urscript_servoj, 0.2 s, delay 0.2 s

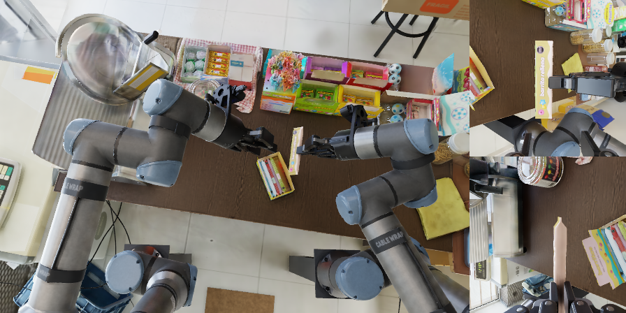R joints -67 -63 -126 -54 127 39, 338 -160 338, 9 70 -71, -9 -70 -71, 10. L joints -101 -73 -100 -93 45 -6, 311 -52 430, -9 -70 -71, -8 -71 70, 51. Camera 66 6 1203, 28 2 -96, 3 -100 -1
servoj([-1.1635, -1.1037, -2.2022, -0.9352, 2.2249, 0.6887]) # right
rq_move(227) # right
servoj([-1.7634, -1.2795, -1.7524, -1.6208, 0.7904, -0.0998]) # left
rq_move(107) # left

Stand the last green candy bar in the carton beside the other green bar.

servoj([-1.1188, -1.1451, -2.2081, -0.9438, 2.1605, 0.6624]) # right
rq_move(255) # right
servoj([-1.7647, -1.2794, -1.7513, -1.6189, 0.7900, -0.1013]) # left
rq_move(106) # left
